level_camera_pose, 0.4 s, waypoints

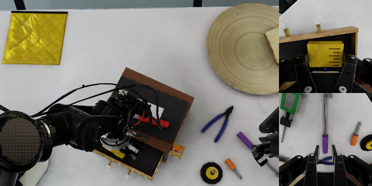R 322 1110 244, -22 95 21, -74 -3 -67, 29. L -59 1095 237, -1 100 0, -83 0 56, 65. Camera 1175, 0 94 33, 100 0 0
R580777311478595521426497433029 L485774309499600500417500556065

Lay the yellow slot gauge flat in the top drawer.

R580777311478595521426497433030 L485774309499600500417500556024
